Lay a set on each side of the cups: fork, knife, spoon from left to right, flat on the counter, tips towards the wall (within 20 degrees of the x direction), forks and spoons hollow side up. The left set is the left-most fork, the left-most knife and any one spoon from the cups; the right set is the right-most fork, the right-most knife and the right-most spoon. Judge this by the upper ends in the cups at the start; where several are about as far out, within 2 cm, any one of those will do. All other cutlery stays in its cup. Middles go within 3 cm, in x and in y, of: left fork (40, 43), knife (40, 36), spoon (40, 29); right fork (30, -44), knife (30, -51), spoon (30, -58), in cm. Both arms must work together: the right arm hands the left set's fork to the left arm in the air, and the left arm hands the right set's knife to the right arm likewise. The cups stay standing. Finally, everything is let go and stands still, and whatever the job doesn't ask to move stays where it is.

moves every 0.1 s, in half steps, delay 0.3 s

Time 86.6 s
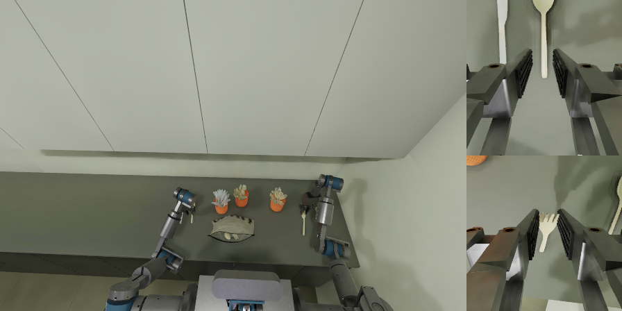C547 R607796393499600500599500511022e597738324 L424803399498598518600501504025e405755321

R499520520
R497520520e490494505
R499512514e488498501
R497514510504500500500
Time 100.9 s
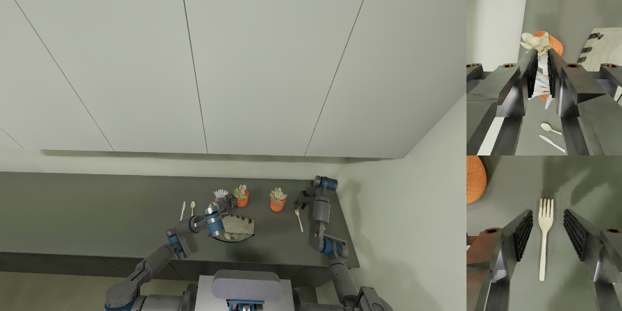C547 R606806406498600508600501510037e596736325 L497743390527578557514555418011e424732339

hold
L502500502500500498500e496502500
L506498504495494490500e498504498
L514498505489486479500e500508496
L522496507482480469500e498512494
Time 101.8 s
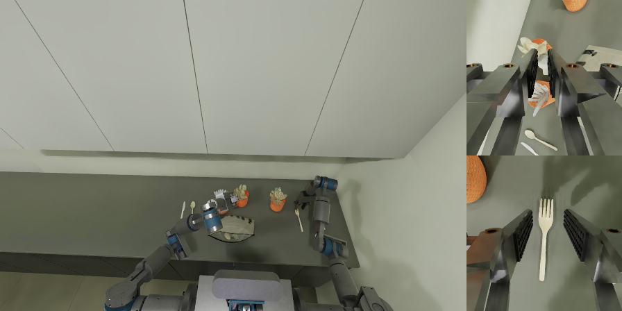C547 R606806406498600508600501510037e596736325 L501742391534578553533543416011e423733338

L530478526458460440500e501524484
L526472531456458439500e501524482
L520468535452458437500e503524482
L512464539450458437500e505524480
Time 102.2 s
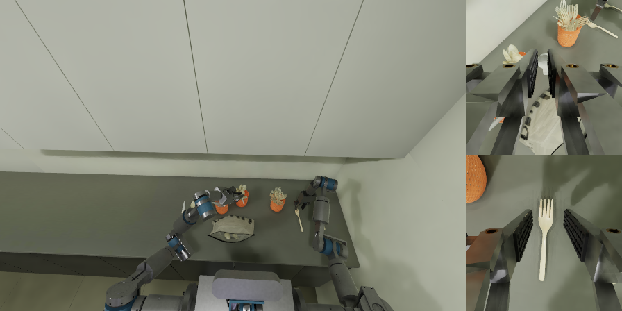C547 R606806406498600508600501510037e596736325 L507739395551573544565501424011e423737336

L503464544450460439500e505522480
L495464548450462439500e505522480
L487466549452464443500e505520480
L481468547455468447500e505518482
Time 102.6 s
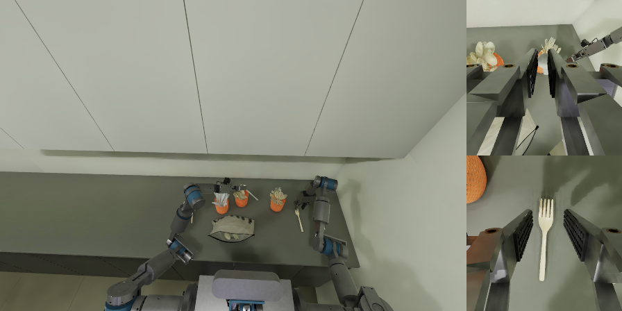C547 R606806406498600508600501510037e596736325 L511731403570560540572444458011e424742331

L477472543459472452500e503516484
L476476539465476458500e503514486
L478482533472482466500e503512488
L481488525478488475500e503508490
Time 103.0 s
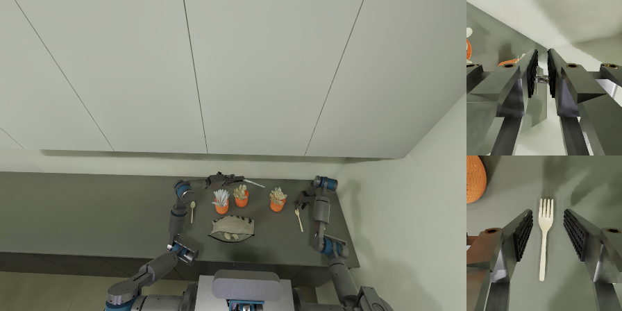C547 R606806406498600508600501510037e596736325 L508724413580542542546411501011e425746327

L487492515489492485500e502504494
L494496506498496494500e500504496
hold
hold
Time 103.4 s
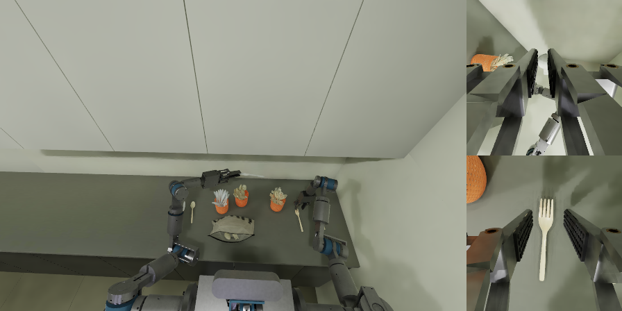C547 R606806406498600508600501510037e596736325 L504721419583532545524406523011e426748325

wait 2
R502496504502498498500e500502500
R511482515508494492500e498504498
R518462531513490483500e494508496
R519440543521486477500e490510495
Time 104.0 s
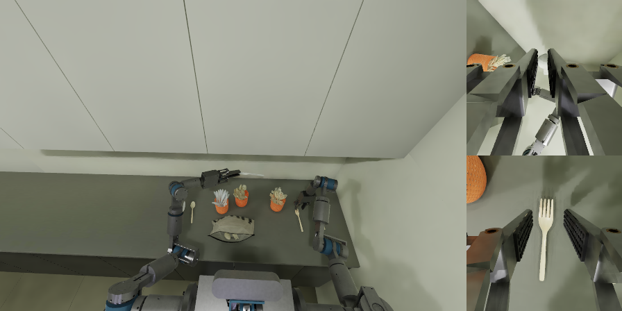C547 R606806406499600509599500510037e596736325 L503721420583531545522405524011e426748325

R511416553526480470500e485516491
R495396556530474464500e483518489
R473376558534468460500e481522487
R445362553538464458500e481524485
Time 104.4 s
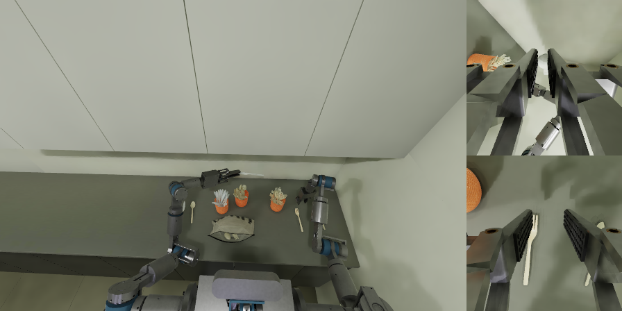C547 R610795414512597521597484518037e594738324 L503721420583531545522405524011e426748325

R414356539540460458500e483524483
R381352523539454456500e485526483
R356356501540452458500e485524483
R336366478540452462500e487522483
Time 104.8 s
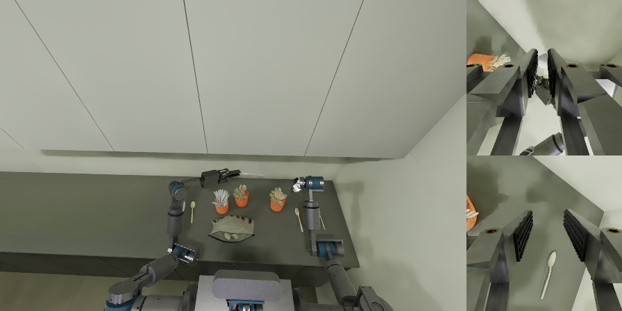C547 R602767426530581551581450532037e590742321 L503721420583531545522405524011e426748325

R325382454538450464500e487522483
R326402434534452466500e489518485
R337422422530456472500e489516487
R357440416525460476500e491512489
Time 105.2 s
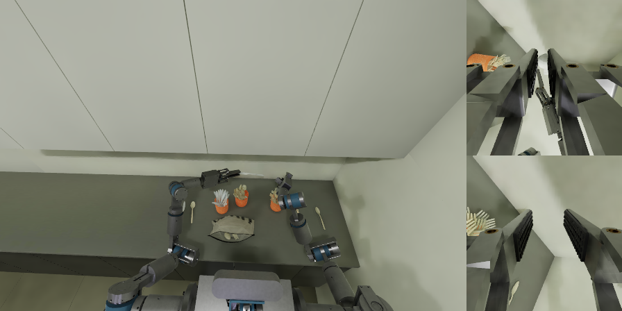C547 R571737424527551582547419535037e587747318 L503721420583531545522405524011e426748325

R383456423519466481500e494510492
R414470437515476487500e496508494
R452486463510486493500e498506496
R483496485504494498500e500502498
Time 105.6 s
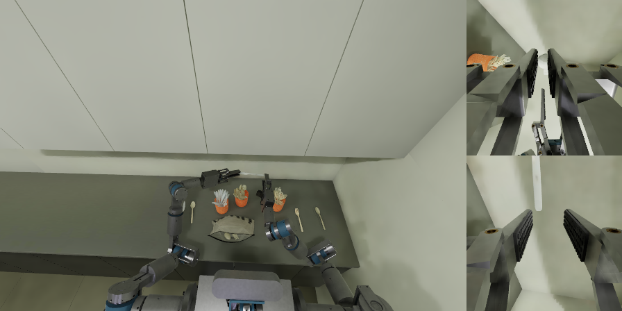C547 R538721409507529596519406527037e586750315 L503721420583531545522405524011e426748325

hold
hold
hold
hold
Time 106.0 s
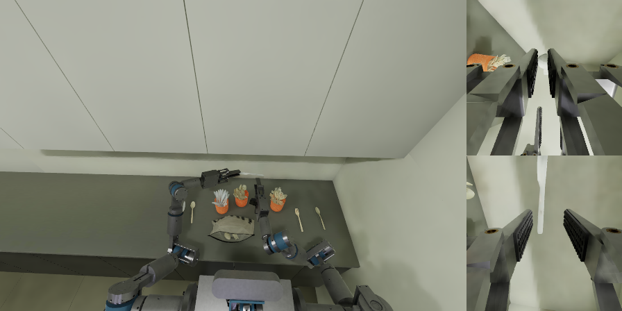C547 R528718401499523597512403523037e585751314 L503721420583531545522405524011e426748325

R501506512500498502493
R501510522500494504493
R504512526498492504490
R506512526500494506494e515522477
R506512526500494506500e510526473
R503514522498494504500
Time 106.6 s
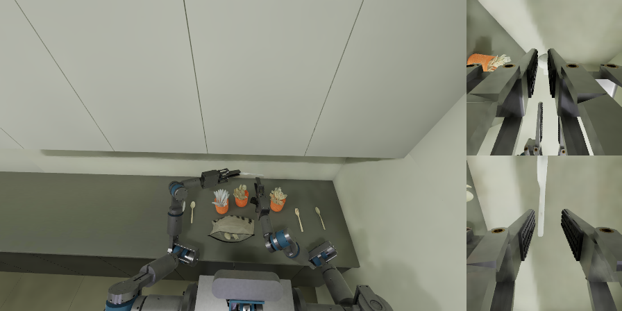C547 R528719404495523597513404523031e588752313 L503721420583531545522405524011e426748325

R503510520500494504500
R501510520500494504500
R501510518500496504500
R503506516500496504500
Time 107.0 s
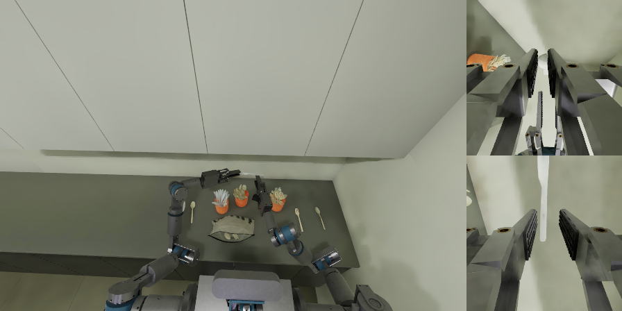C547 R529721409490522597516404524026e592755310 L503721420583531545522405524011e426748325

R503506514
R503506512500496502500e505508490
R501506512e505508490
R503508510500498504500
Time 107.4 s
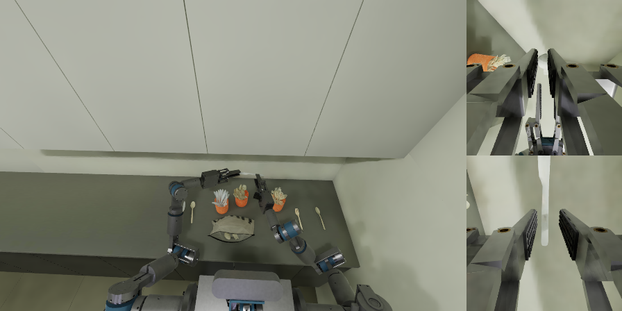C547 R529723413486522597518405524026e596756309 L503721420583531545522405524011e426748325

R500504508
R500504508500498502500
R500504508
R502504508500498500500
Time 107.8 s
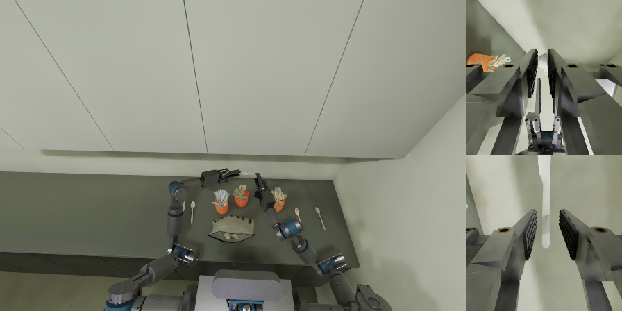C547 R529724415484521596519405524026e597758307 L503721420583531545522405524011e426748325

R500502504
R500502504500498500493
R498502504500498502493
R500502506
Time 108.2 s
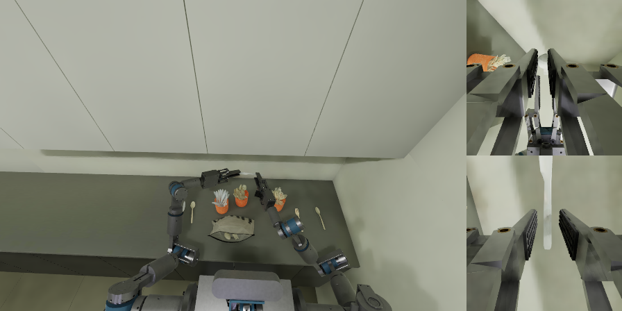C547 R530725417482521596519405524026e599758307 L503721420583531545522405524011e426748325

R498502504
R498500504
R500500504
R500500504
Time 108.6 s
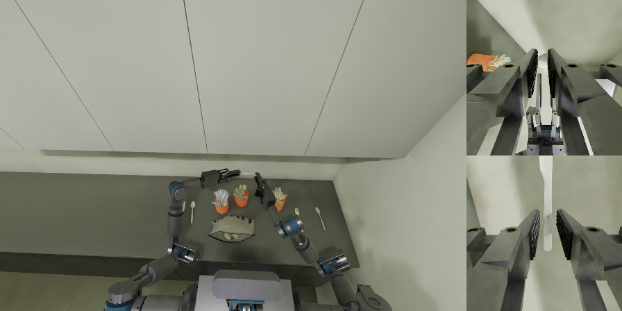C547 R529725418481521596520405525020e600758307 L503721420583531545522405524011e426748325

R498502504e490500501
R498502504e490502499
R498500506
R498500506
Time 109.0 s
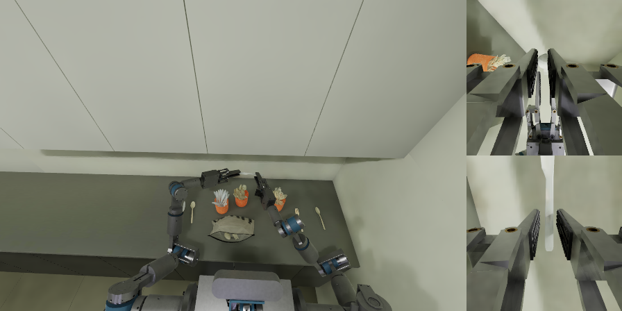C547 R530726419481521596520405525020e600758307 L503721420583531545522405524011e426748325

R498500504
R500500502
R500500500500500500493
R500500500500500498493
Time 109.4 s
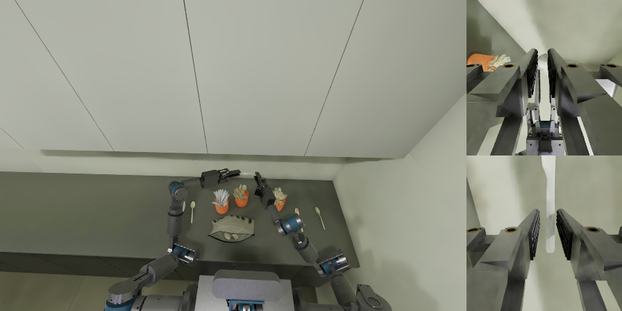C547 R529726420481522596520405525020e599758307 L503721420583531545522405524011e426748325

R500500500500500500489
R500500500500500500491
R500502500498500500492
R500500500500500500495
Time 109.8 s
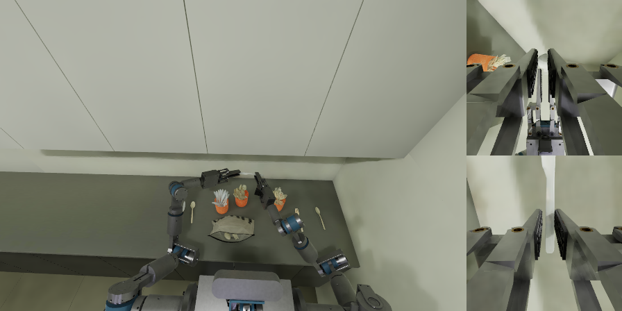C547 R529726420481521596520405525013e599758307 L503721420583531546522405524011e426748325

R500500500500500500495
hold
hold
hold
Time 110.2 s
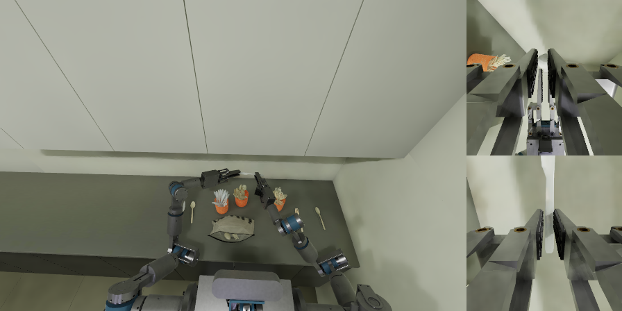C547 R530726420481522596519405525011e599758307 L503721420583531546522405524011e426749325

hold
L500500500500500500525
L500502500500500500525
L500502500500500500518
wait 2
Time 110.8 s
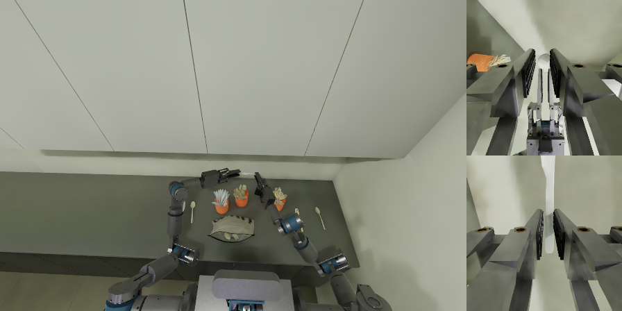C547 R530726420481522596520405525011e599758307 L503721420583531546522405524025e426749325

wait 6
L475490487e488500503
L432474464e468506502
L423474459e464506502
L461488478e482502501
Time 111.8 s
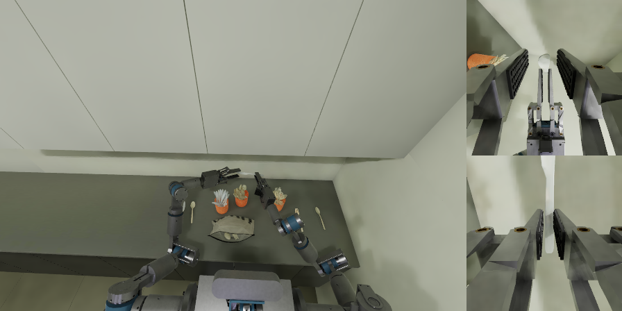C547 R530726420481522596520405525011e599758307 L503720419584531546522405524034e425749325

L492498496
hold
hold
hold
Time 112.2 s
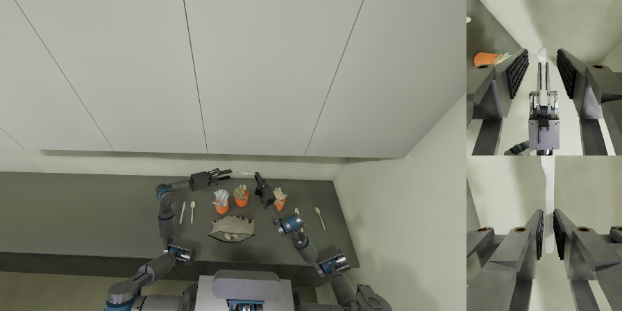C547 R530726420481522596520405525011e599758307 L492716414583530546521405524034e420750325

hold
R523514511494506502490e500500500
R588556533481522511490e506500498
R669610548461540522490e518502495
R735658538446556533490e526500494
R766694500435568544490e531500490
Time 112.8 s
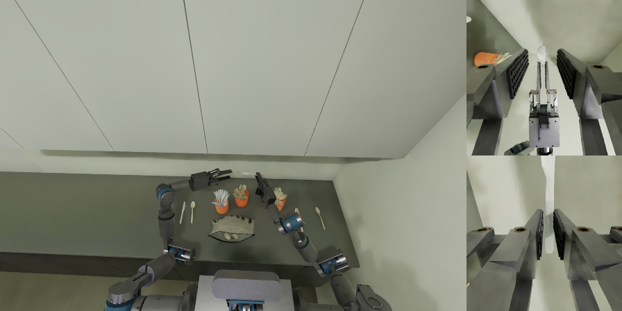C547 R534729422485525596523407528011e599758307 L492716414583530546521405524034e420750325

R767712448429576550490e537500490
R740708397429578554490e541498488
R694688360433574556490e541500486
R637654344439568554490e539498486
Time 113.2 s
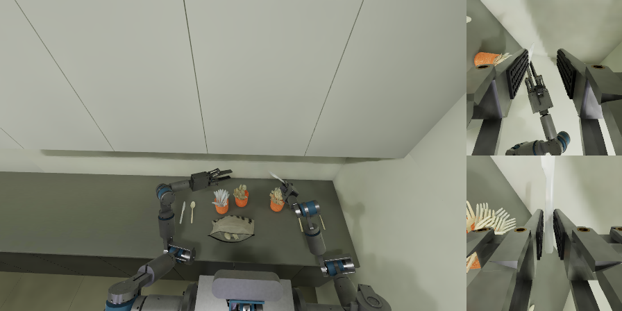C547 R583764425512563577563435543011e605758306 L492716414583530546521405524034e420750325

R586608357451556547490e535496488
R547572385462542536490e527498490
R522538431477524521490e518498493
R508512473492508508490e508500498
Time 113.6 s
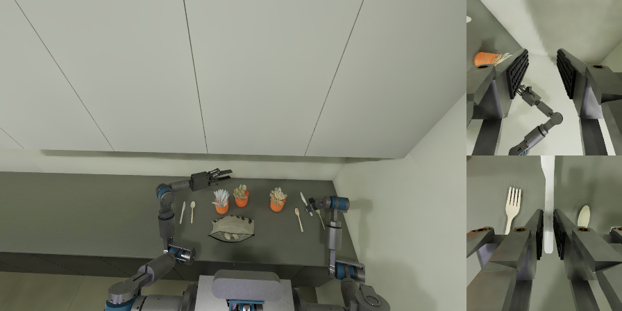C547 R620801397508594532597485518011e612757303 L492716414583530546521405524034e420750325

R502502496
hold
hold
hold
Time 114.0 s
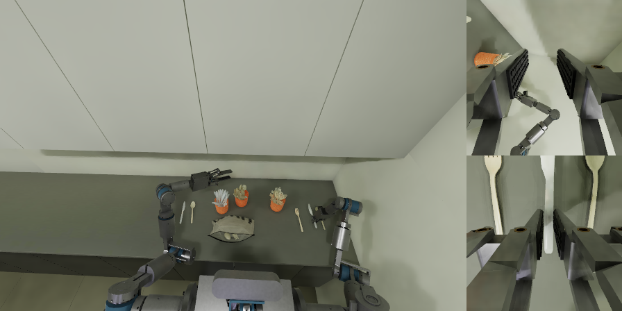C547 R625808384499598518600501504011e616757302 L492716414583530546521405524034e420750325

R500514498
R500524500
R500526500500502498490
R500524498
R500524498
R500514500500500500515
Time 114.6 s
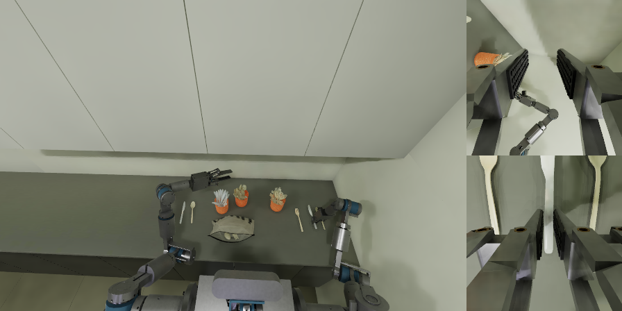C547 R625811384499598518600501503011e616758301 L492716414583530546521405524034e420750325

R498504500500500500515
R500500500500500500513
hold
hold
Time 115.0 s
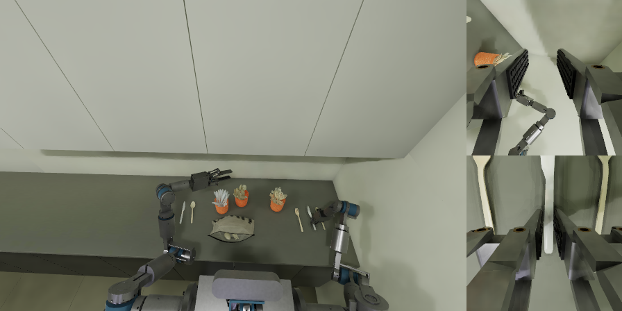C547 R625815384499598518600500503017e615759299 L492716414583530546521405524034e420750325

hold
hold
R500488500
R500476500
